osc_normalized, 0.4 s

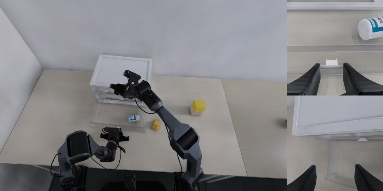R 365 75 294, 41 50 -76, 3 -84 -54, 50. L 253 103 39, 82 -4 -56, -5 -100 -1, 29. Camera -105 -49 1016, 53 0 -84, 5 -100 3

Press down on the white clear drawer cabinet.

[0.261, -0.129, 0.058, -0.216, -0.317, 0.238, -0.02, 0.000, 0.000, 0.000, 0.000, 0.000, 0.000, 0.63]
